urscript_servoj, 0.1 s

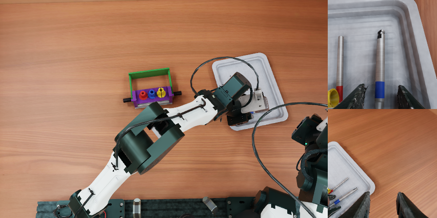R joints -20 36 40 -42 9 7, 209 -359 221, 68 -43 -60, -54 -84 -1, 25. L joints -53 137 94 -7 23 26, 302 -251 16, 5 -71 -71, -100 -7 -1, 30. Camera 17 19 892, 33 1 -95, -2 -100 -2
servoj([-0.3562, 0.6238, 0.6925, -0.7264, 0.1632, 0.1233]) # right
rq_move(183) # right
servoj([-0.9266, 2.3926, 1.6419, -0.1167, 0.4004, 0.4468]) # left
rq_move(167) # left

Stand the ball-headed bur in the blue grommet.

rq_move(187) # right
servoj([-0.9261, 2.3918, 1.6358, -0.1124, 0.3831, 0.4295]) # left
